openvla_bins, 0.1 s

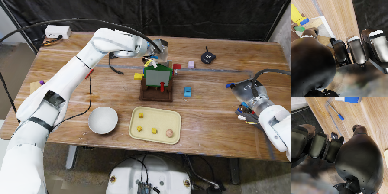R 360 11 765, 23 24 94, 11 96 -27, 36, tips 3 -135 244, 3 -180 244, 13 -139 144, 30 -147 140, 45 -146 122. L 32 -162 899, -25 -2 97, 90 -38 23, 35, tips -41 136 239, -41 180 239, -17 145 149, 0 151 138, 18 158 128. Camera 900, 0 -52 -86

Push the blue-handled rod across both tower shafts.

128 128 128 128 128 128 102 128 128 128 128 128 128 128 128 128 128 128 128 128 128 128 128 128 128 128 128 128 101 128 128 128 128 128 128 128 128 128 128 128 128 128 128 128
